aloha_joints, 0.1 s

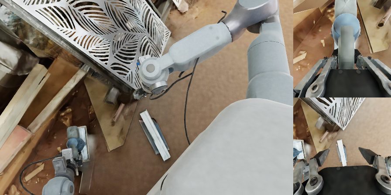R joints 7 35 -68 120 153 8 74, 337 -187 265, 8 -4 -100, -47 -88 0, 94. L joints 10 -32 77 -91 -72 12 -9, 429 227 93, 42 -30 -86, -58 -81 0, 34. Camera 127 53 1186, 22 -23 -95, -73 -69 0
[0.168, -0.555, 1.349, -1.585, -1.264, 0.204, -0.163, 0.33, 0.124, 0.608, -1.187, 2.093, 2.669, 0.144, 1.297, 0.93]

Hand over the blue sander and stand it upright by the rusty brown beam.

[0.170, -0.551, 1.348, -1.581, -1.269, 0.201, -0.161, 0.00, 0.124, 0.608, -1.187, 2.093, 2.669, 0.144, 1.297, 0.93]
